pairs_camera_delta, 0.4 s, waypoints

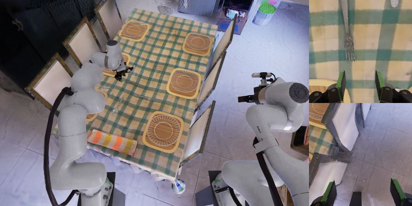R 479 -18 963, 1 4 100, 100 -5 -1, 88. L -245 -192 1449, 5 52 85, -35 81 -47, 52. Camera 1225, -1 -51 -86

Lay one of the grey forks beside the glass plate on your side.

L: position x=+111 y=+18 z=+8 rotation rx=+0.5 ry=-2.8 rz=-0.6 grip=+1
